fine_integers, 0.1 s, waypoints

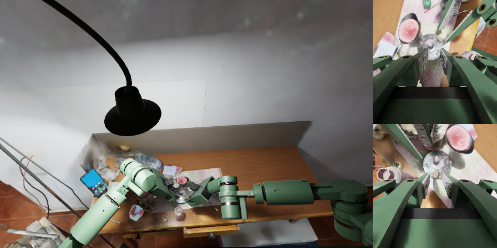R 466 -10 72, 24 35 -91, 82 -58 0, 29. L 476 59 87, 15 -38 -91, -94 -35 -1, 27. Base. Camera 111 -1 903, 71 0 -70, -1 -100 -1
46552,-966,7215,-25601,-13285,-5658,2880,47551,5910,8682,23464,-16391,5047,2669,0,0,0

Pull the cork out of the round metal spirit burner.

46551,-967,7215,-25599,-13309,-5666,2848,47728,5739,8701,23442,-16222,5219,2624,-2,3,-13
